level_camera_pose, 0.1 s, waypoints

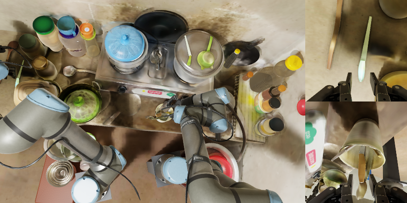R 183 1057 248, -71 69 -11, 32 18 -93, 35. L -631 1126 436, 1 100 0, 100 -1 9, 38. Camera 1203, 11 96 27, 99 -11 0
R546764312429569489532518407035 L342782359501600500600499509038

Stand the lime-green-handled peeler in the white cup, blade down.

R555751315440580497543529414034 L342781359501600500600499509038
